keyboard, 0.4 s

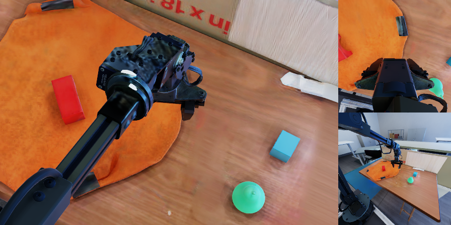R -5 675 261, 0 100 2, 100 0 -9, 46. Camera 743, 0 94 35, 100 0 0

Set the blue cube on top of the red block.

> d58 r4 s13 e9
